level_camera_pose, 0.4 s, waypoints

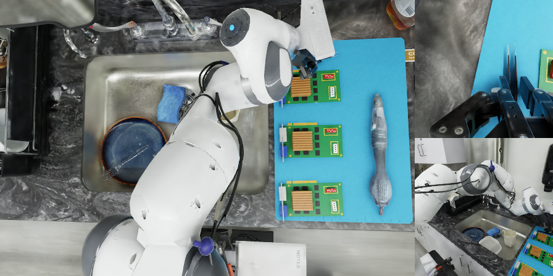R 167 844 277, 57 82 10, 18 -1 -98, 20. Camera 865, -13 99 8, 99 13 0
R542711319557582510518499402020

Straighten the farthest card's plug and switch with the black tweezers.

R536698315556582510518499402020
